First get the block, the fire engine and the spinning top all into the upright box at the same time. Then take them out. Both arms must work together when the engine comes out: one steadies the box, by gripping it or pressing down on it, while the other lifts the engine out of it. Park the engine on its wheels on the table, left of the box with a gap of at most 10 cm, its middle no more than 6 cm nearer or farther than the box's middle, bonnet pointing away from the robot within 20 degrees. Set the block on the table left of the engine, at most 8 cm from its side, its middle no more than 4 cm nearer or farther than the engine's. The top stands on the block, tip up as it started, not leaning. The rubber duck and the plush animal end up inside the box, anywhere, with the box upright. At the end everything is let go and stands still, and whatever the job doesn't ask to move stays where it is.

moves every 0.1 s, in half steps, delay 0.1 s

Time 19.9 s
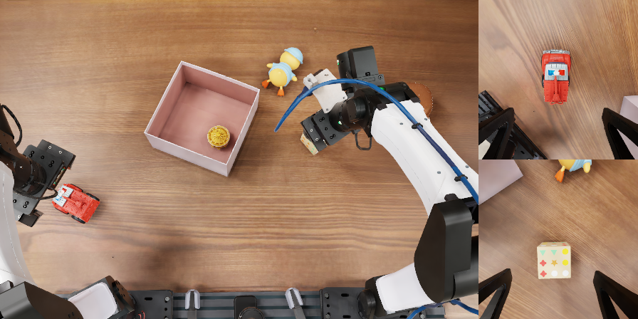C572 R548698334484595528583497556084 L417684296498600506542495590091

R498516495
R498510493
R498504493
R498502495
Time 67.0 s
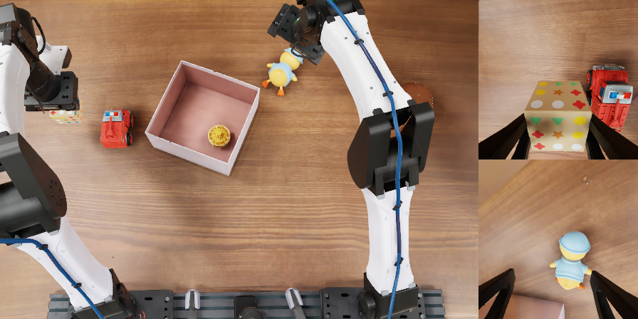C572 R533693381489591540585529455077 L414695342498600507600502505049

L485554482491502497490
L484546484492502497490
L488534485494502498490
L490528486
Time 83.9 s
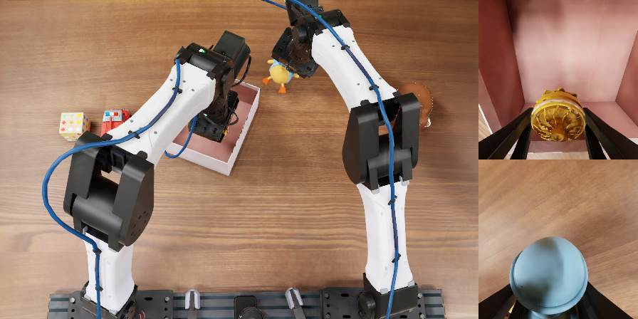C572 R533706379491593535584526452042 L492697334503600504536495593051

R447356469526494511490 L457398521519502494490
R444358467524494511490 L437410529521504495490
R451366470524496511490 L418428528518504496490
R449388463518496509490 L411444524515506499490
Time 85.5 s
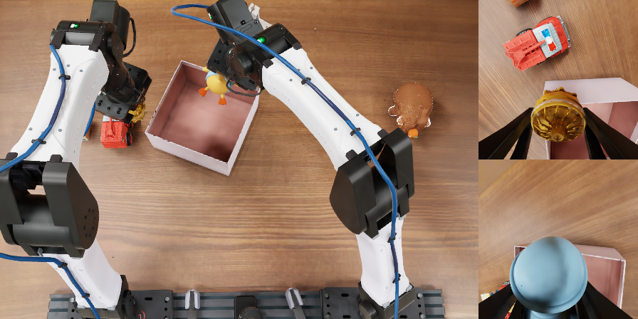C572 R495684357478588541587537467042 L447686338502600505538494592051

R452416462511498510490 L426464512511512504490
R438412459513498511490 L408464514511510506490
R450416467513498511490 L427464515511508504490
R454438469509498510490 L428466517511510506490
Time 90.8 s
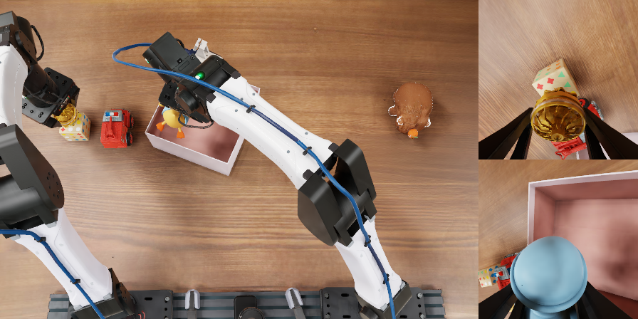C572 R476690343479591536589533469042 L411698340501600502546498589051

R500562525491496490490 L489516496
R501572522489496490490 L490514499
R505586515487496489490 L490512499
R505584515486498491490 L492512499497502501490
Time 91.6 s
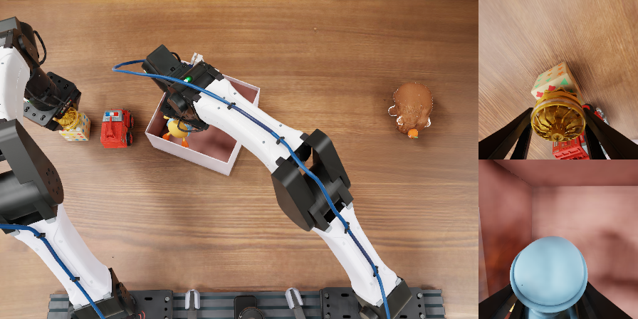C572 R476710344488596526592520467042 L411703340502600500546499589051

R502550511491498497490 L492510497
R502526511494500500515 L492506497
R502514513497500501515 L492502499
R502512511497500501512 L492502499499500502514
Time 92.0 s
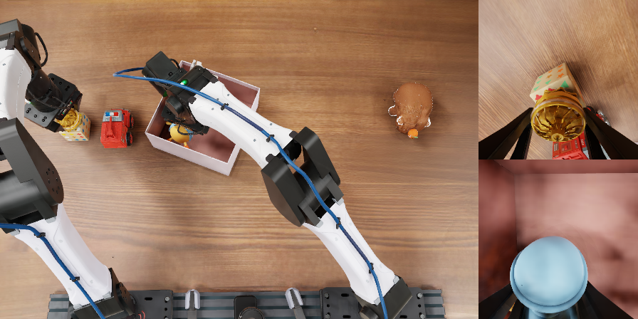C572 R476715344491597524593517467049 L411704340502600499546500589051

R502514511 L492502499499500502509
R504504512497500503500 L492502499499500502525
R502494511499498504500 L492500499499500502516
R502464511504498508500 L492496499499500502508
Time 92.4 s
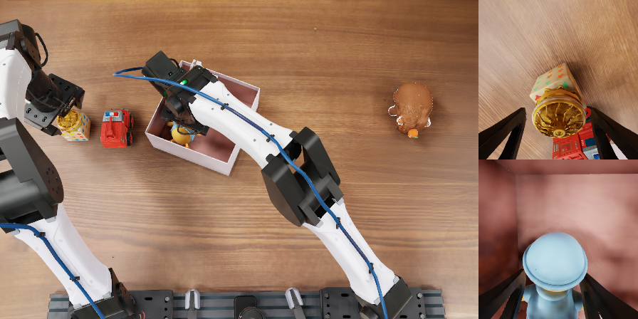C572 R476715344490597524593517467055 L411704340502600499546500589075

R502434511509498512500 L494490500
R502418511510498514500 L493486502
R502374513517498519500 L493456502505500504500
R502348513522498523500 L492428504511500506500
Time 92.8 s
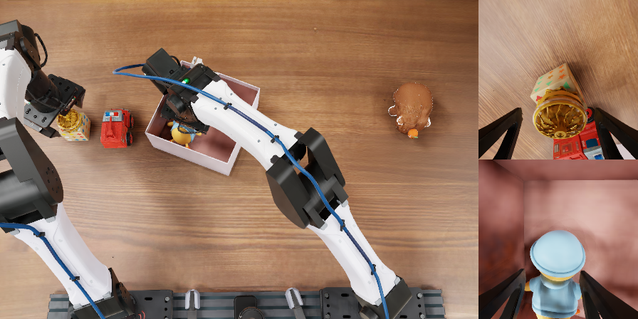C572 R476707344487595528592522468055 L411704339503600497546501589075

R523354512521496520500 L498402493516500508500
R545370512520496516500 L503378480524500511500
R572418513513496507511 L509384463524500511500
R589456512507496498511 L516410444518500509500
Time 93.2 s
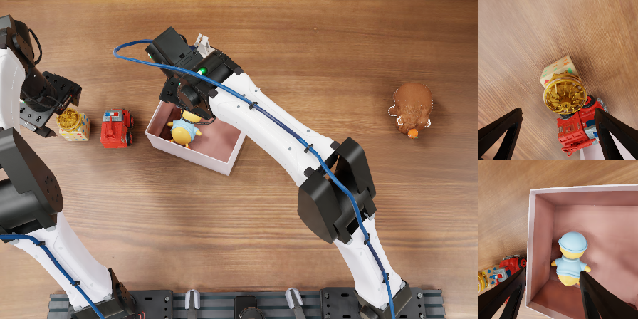C572 R479688345478590537590533471058 L412695337501600502546498589075

R594480510505494493505 L520444437511500506500
R568488507502492494500 L515464450505500504500
R566482506504492495508 L507468468507500505500
R572478506504492495508 L504468476509500505500
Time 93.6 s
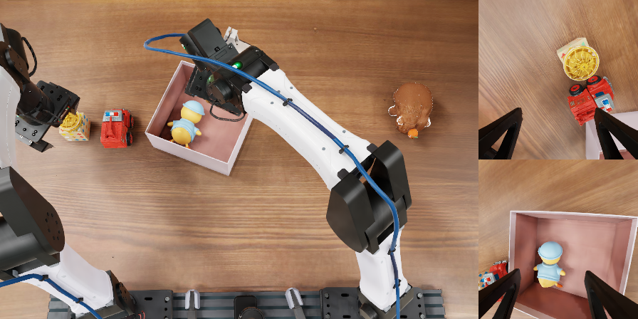C572 R493686346482590539591530472070 L415688327500600505546495589075

R587476505505492493500 L505468474509500505500
R571476510506492496500 L502468482509500505500
R569478508504492495508 L499470491509500505500
R573482504502490494508 L497474497509500505500
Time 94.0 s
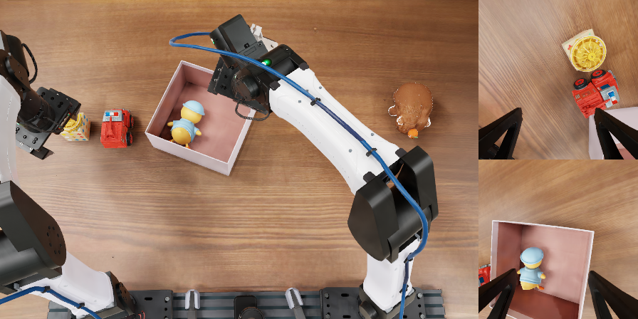C572 R505684347485590540592527473077 L416687324500600506546495589075

R587482505501492492500 L497478497507500505500
R568482505502492494500 L496476499509500505500
R567482502500492494508 L496476499509500505500
R573486498498490493508 L496474499509500505500
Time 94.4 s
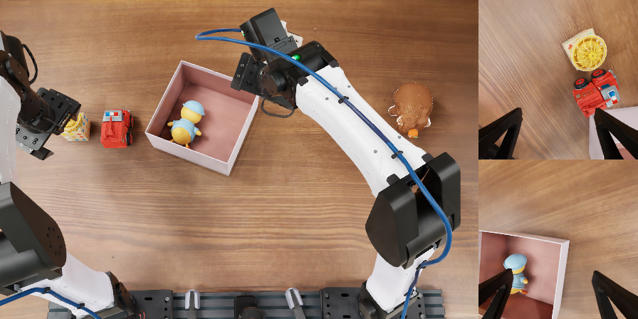C572 R517682348489591541594523474085 L416687324500600506546495589075

R588486497499490491500 L496474499507500505500
R570486499499492496500 L496474499507500505500
R568484499499490496506 L496474501509500505500
R572486496498490493506 L496474501509500505500
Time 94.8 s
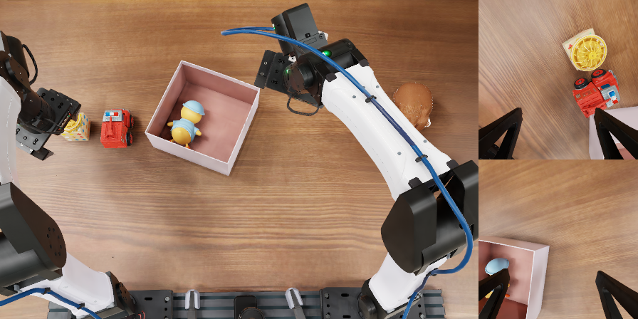C572 R529681349493591541595518475091 L417687324500600506546495589075

R584488496496490492500 L496474499507500505500
R566488498498490495500 L496474499507500505500
R566486498499490496500 L496474501509500505500
R570488495499490496500 L496474501509500505500
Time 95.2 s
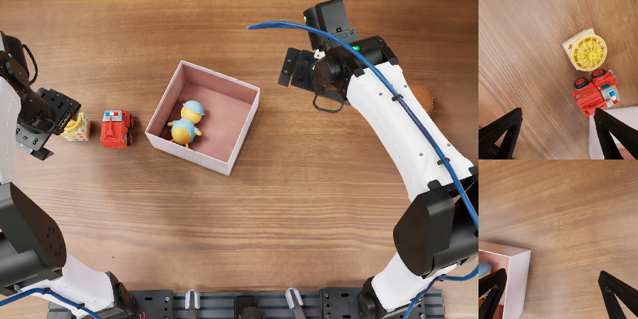C572 R542680350498592540596513476094 L417687324500600506546495589075

R584488496498490493500 L496474499507500505500
R565488495499490496500 L496474499507500505500
R563488495499488496500 L496474501509500505500
R570490495498488495500 L496474501509500505500
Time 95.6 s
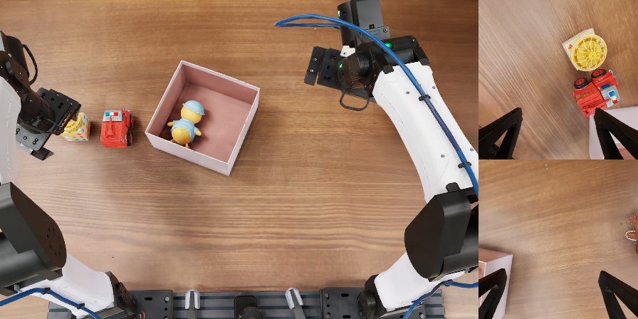C572 R554679350501592540597509476094 L417687324500600506546495589075

R584488496498490493500 L496474499507500505500
R565488497499490496500 L496474499507500505500
R561486496501488496500 L496474501509500505500
R567486496502488494500 L496474501509500505500
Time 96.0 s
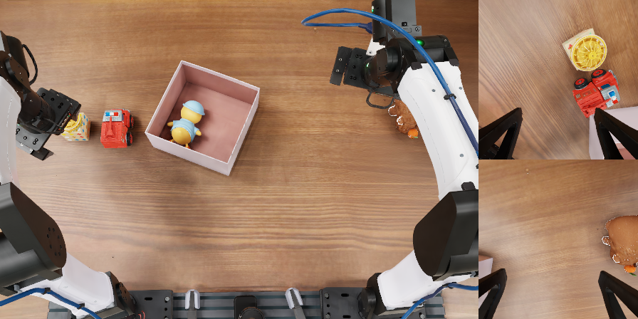C572 R566678350505592540597504478094 L417687324500600506546495589075

R582486497500490494500 L496474501507500505500
R563488497499490496500 L496474499507500505500
R560488498501488496500 L496474501509500505500
R567484502502488494500 L496474501509500505500
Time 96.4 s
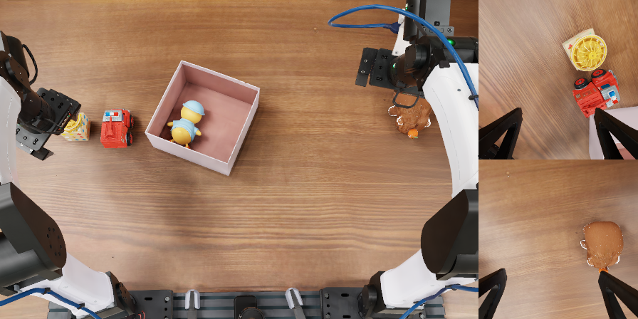C572 R578678350509592539598500478094 L417687324500600506546495589075

R582484503504490495500 L496474499507500505500
R561482507504490495500 L496474499507500505500
R560492511503488497500 L496474501509500505500
R565500514503488497500 L496474501509500505500
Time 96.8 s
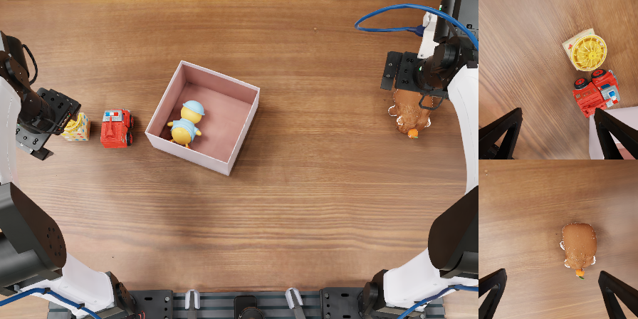C572 R589678349513592538598495479094 L417687324500600506546495589075

R574510518501490496500 L496474499507500505500
R555512517501490498500 L496474499507500505500
R534528518497490501500 L496474501509500505500
R519536517497490503500 L496474501509500505500
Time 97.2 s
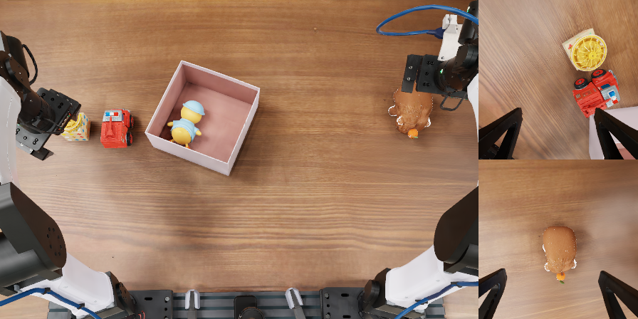C572 R600679349515591538598491481094 L417687324500600506546495589075

R518544515496492505500 L496474499507500505500
R516548510494494506500 L496474499507500505500
R514548503494494506500 L496474501509500505500
R506542500493494508500 L496474501509500505500
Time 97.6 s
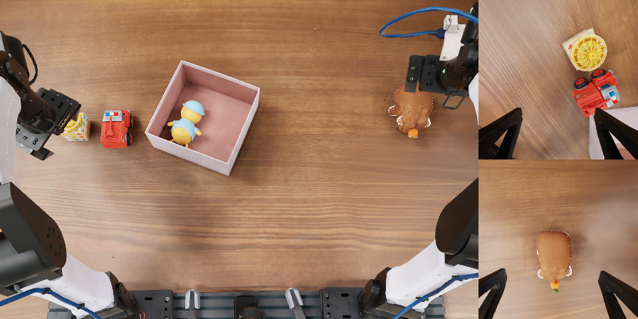C572 R603683351516591539598490483094 L417687324500600506546495589075

R503540499493496508500 L496474501507500505500
R500540500493496508500 L496474499507500505500
R500544500493496508500 L496474501509500505500
R500546500491496507500 L496474501509500505500
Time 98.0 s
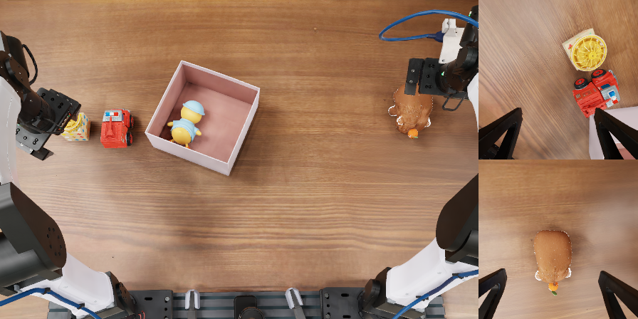C572 R603685351516591537598490483094 L417687324500600506546495589075

R500546500491496507500 L496474499507500505500
R500540500493496508500 L496474499507500505500
R500532500495496509500 L496474501509500505500
R501528498495498507500 L496474501509500505500
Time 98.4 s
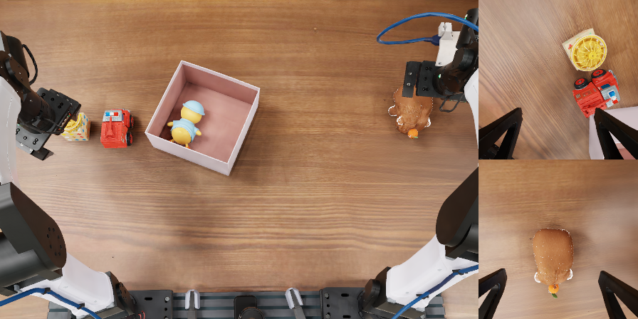C572 R603688351515592536598490484094 L417687324500600506546495589075

R500526500495498507500 L496474501507500505500
R501526498495498509500 L496474499507500505500
R500524500495498507500 L496474501509500505500
R500524500495498507500 L496474501509500505500
R500524500495498507500 L496474499507500505500
R500524500495498507500 L496474499507500505500
R500524500495498507500 L496474501509500505500
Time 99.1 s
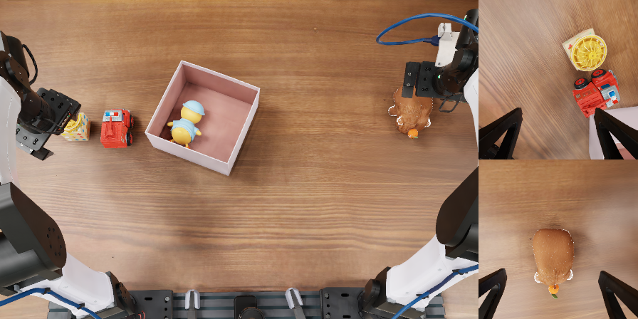C572 R603689351515592536598490484094 L417687324500600506546495589075

R500520500495498507500 L496474501509500505500
R500510500498498506500 L496474499507500505500
L496474499507500505500
L496474501509500505500
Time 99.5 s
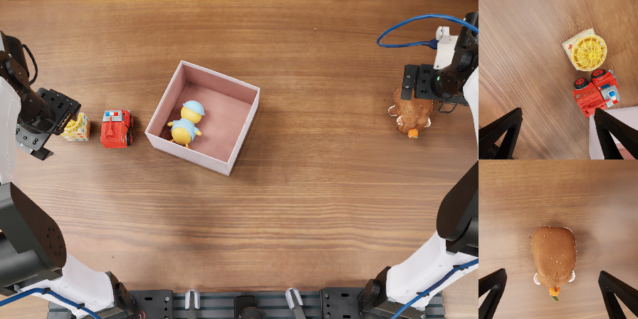C572 R603692351513593534598492484094 L417687324500600506546495589075

L496474501509500505500
L496474499507500505500
L496474499507500505500
L496474501509500505500
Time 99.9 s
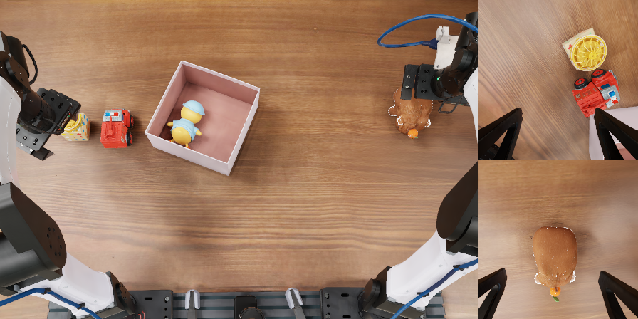C572 R603692351512593534599493485094 L417687324500600506546495589075

L496474501509500505500
L496474499507500505500
L496474499507500505500
L496474501509500505500
L496474501509500505500
L496474499507500505500
L496474499507500505500
L496474501509500505500
R503508503499498502500 L496474501509500505500
R504516506499496504500 L496474499507500505500
R506544506495494507500 L496474499507500505500
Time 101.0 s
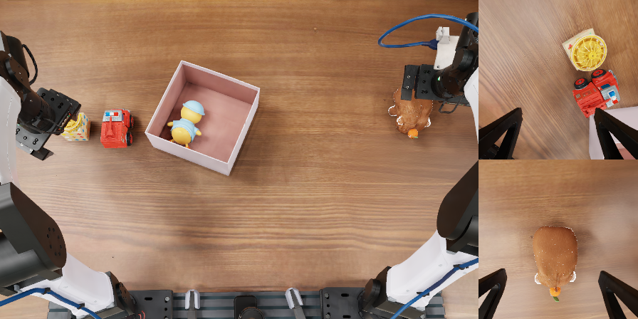C572 R603693351511594533599494485094 L417687324500600506546495589075

R507564509494492511500 L496474501509500505500
R504574508492492510500 L496474501509500505500
R499576502491494507500 L496474499507500505500
R495560502494496506500 L496474499507500505500
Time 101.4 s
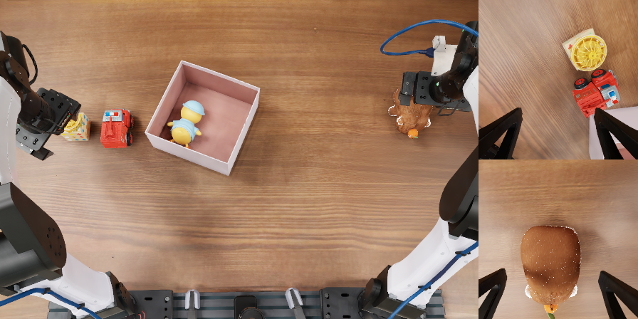C572 R605702352506595529599498488094 L417687324500600506546495589075

R492550497494496504500 L496474501509500505500
R494538494495498502500 L496474501509500505500
R494528492 L496474499507500505500
R495522490495498502479 L496474499507500505500
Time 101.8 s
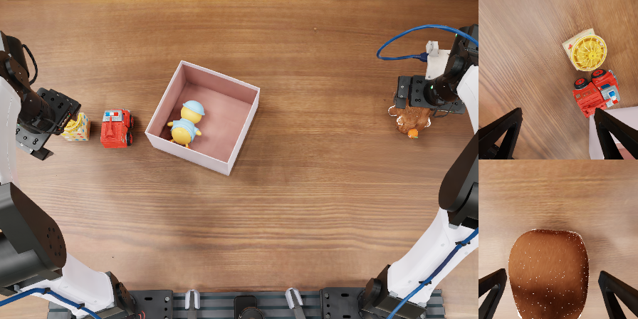C572 R605708353504596528599499489094 L417687324500600506546495589075

R494520487495498502479 L496474501509500505500
R493520489495500502476 L496474501509500505500
R495516490497500501486 L496474499507500505500
R495516490497500501460 L496476499507500505500
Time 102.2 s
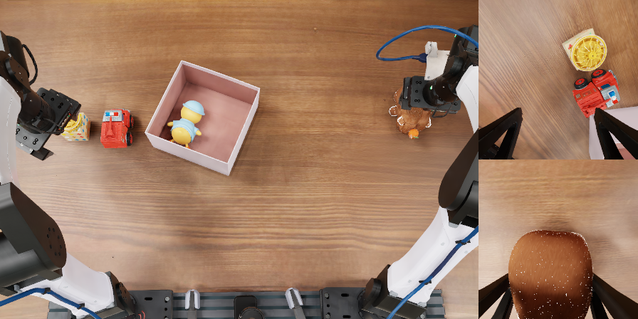C572 R605709353504596527599499489066 L417687324500600506546495589075

R494516487497500501460 L496474501507500505500
R494506487497500501460 L496474501507500505500
R494498487499500502460 L496474501509500505500
R489462488504500499490 L496474501509500505500
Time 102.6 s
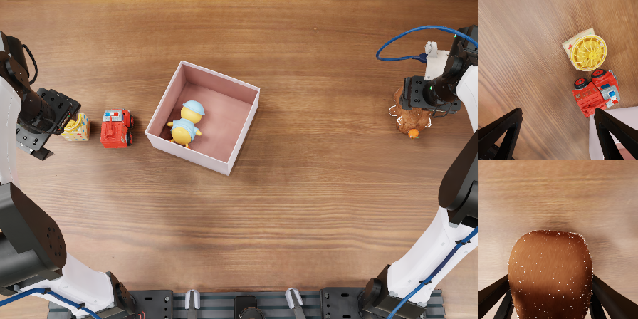C572 R605709353504596527599499489065 L417687324500600506546495589075

R487428489510500497490 L496474501507500505500
R455406490514504496490 L496474499507500505500
R424392499518506496490 L496474501509500505500
R403410498516508497490 L496474501509500505500
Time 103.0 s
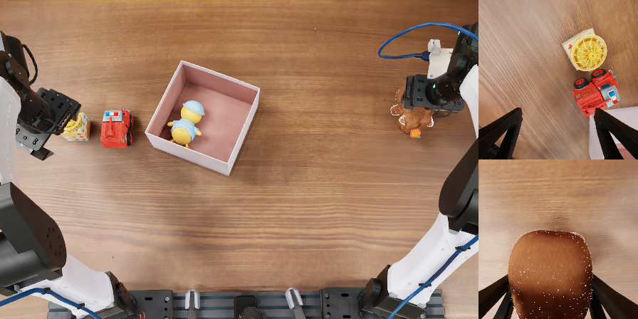C572 R601700352504595531599499489065 L417687324500600506546495589075

R397440491511510500490 L496474499507500505500
R410462483504512499490 L496474499507500505500
R443476480503514499490 L496474501509500505500
R444468484504514499490 L496474501509500505500
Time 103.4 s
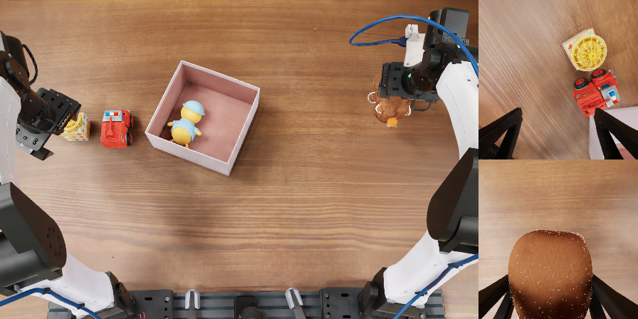C572 R585693353503594534599501490065 L417687324500600506546495589075

R436462484504514499490 L496476499507500505500
R421456485507514498490 L496474499507500505500
R438458489509512499490 L496474501507500505500
R444454491509514499490 L496474501509500505500
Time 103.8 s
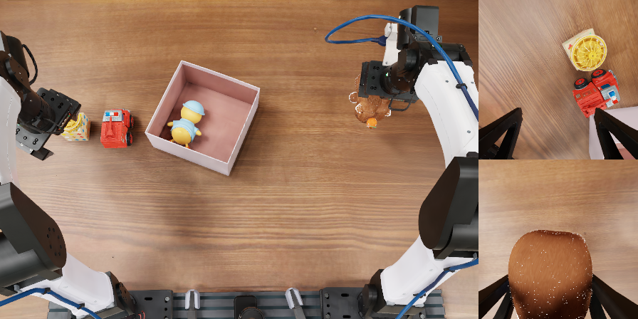C572 R573691352502594534599502488065 L417687324500600506546495589075

R440452489509514499490 L496474501509500505500
R424446494511514498490 L496474499507500505500
R440442502515512499490 L496474499507500505500
R443436505517514500490 L496474501509500505500
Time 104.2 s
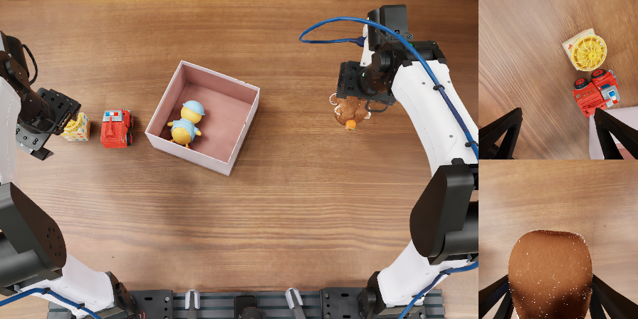C572 R562689350502595532599503485065 L417687324500600506546495589075

R442436503517514500490 L496474501509500505500
R425432501518514502490 L496474499507500505500
R442442501516512502490 L496474499507500505500
R444442502516514502490 L496474501509500505500
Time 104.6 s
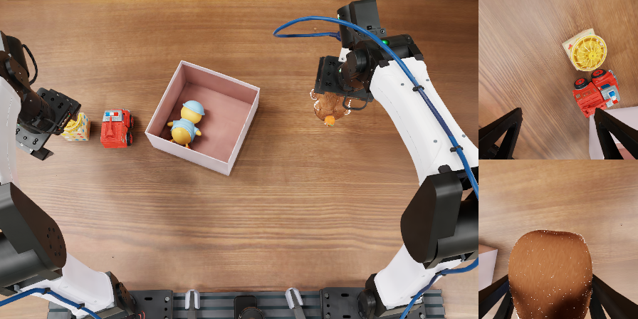C572 R551685350501594534598505483065 L417687324500600506546495589075

R442442501516514502490 L496474501509500505500
R425440501516514503490 L496474499507500505500
R442452501514512503490 L496476499507500505500
R444458503511514504490 L496474501509500505500
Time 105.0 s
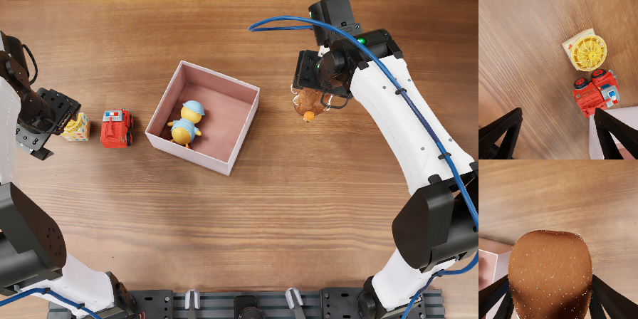C572 R542679350500593538598507481065 L417687324500600506546495589075

R440466502509514503490 L496474501509500505500
R423464502511514504490 L496474499507500505500
R441476500508512501490 L496474499507500505500
R442476501508512503490 L496474501507500505500
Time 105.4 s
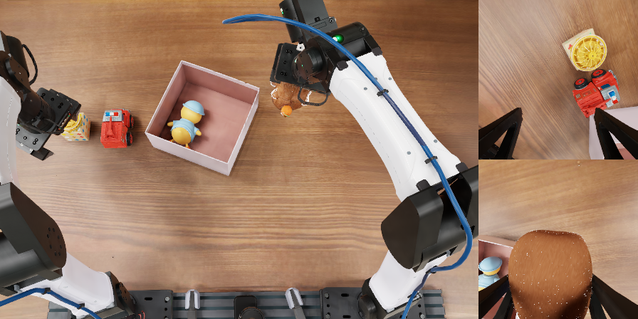C572 R529674350498591541597512479064 L416687324500600506546495589075

R440472502509514503490 L496474501509500505500
R423466502511512506490 L496474501509500505500
R441472500509510503490 L496474499507500505500
R442474501511512506490 L496474499507500505500
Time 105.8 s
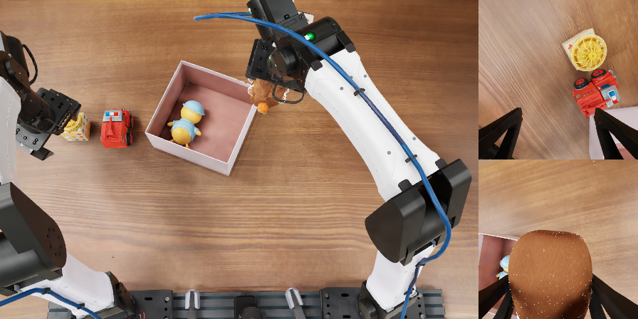C572 R519671350496590542596515478064 L416687324500600506546495589075

R438474501509514505490 L496474501507500505500
R423470501511512506490 L496474501509500505500
R439478500509510505490 L496474501509500505500
R441494498506512502490 L496474499507500505500
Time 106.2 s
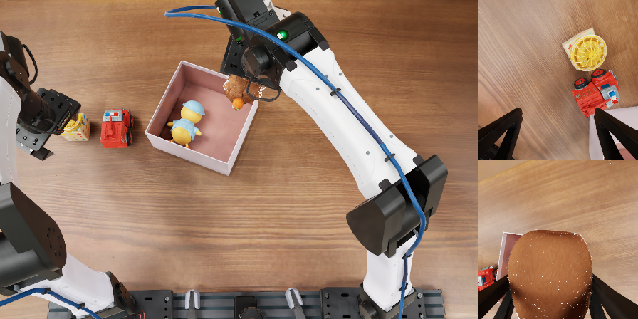C572 R506667349493589545595520476064 L416687324500600506546495589075

R438508501502514501490 L496474499507500505500
R429514503502512501490 L496476501507500505500
R446530498501512498490 L496474501509500505500
R468534499499512496490 L496474501509500505500
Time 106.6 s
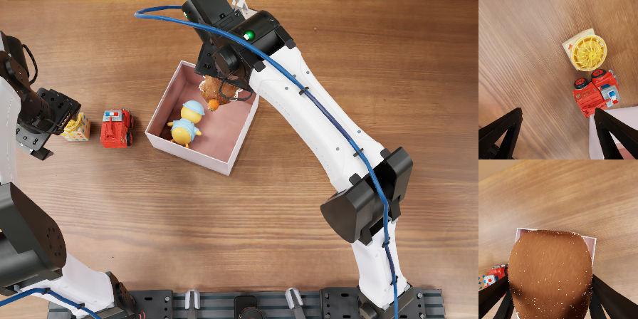C572 R496671349493590542594519474064 L416687324500600506546495589075

R485532501499512496490 L496474499507500505500
R489526502502510494490 L496474499507500505500
R489520500502506494490 L496474501507500505500
R489512500504506495490 L496474501509500505500
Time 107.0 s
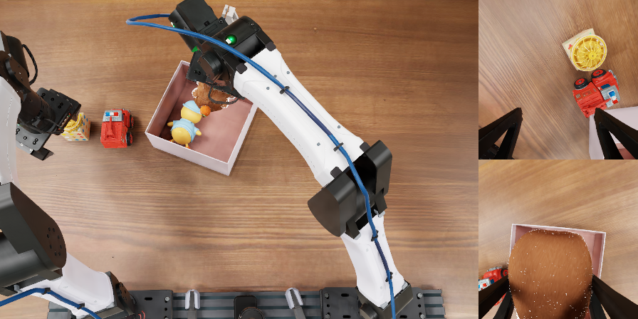C572 R495676349496592539594517470064 L416687324500600506546495589075

R491510501504504495490 L496474501509500505500
R494510500504504495490 L496474501507500505500
R496510499504504495490 L496474499507500505500
R496512499504504495490 L496474501509500505500
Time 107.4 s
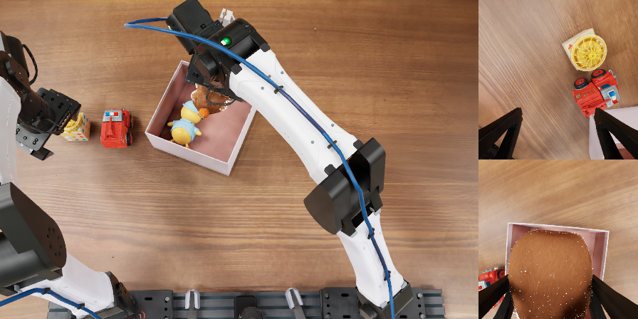C572 R494679349497592538594516469064 L416687324500600506546495589075

R496518499502504494490 L496474501509500505500
R496518499502504494490 L496474499507500505500
R497518497502504494490 L496474499507500505500
R497512497502504494490 L496474501509500505500
R497510497504504495490 L496474501509500505500
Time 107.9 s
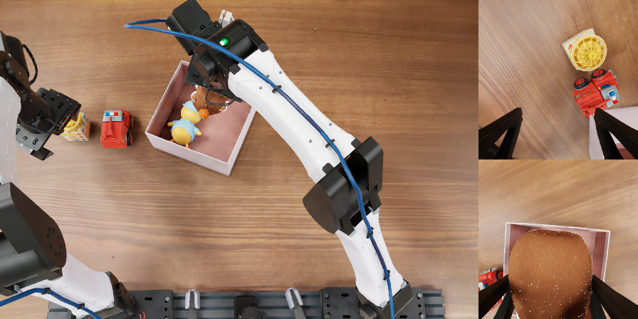C572 R494680349497593538594515469064 L416687324500600506546495589075

R497510497504504495490 L496474499507500505500
R497508497504504495490 L496476499507500505500
R498508495504504495490 L496474501507500505500
R497508497504504495490 L496474501507500505500
R497508497504502495490 L496474501509500505500
R498508495504502495490 L496474501509500505500
R498508495504502495490 L496474499507500505500
R499510496502502494490 L496474499507500505500
R499508496502502494490 L496474501509500505500
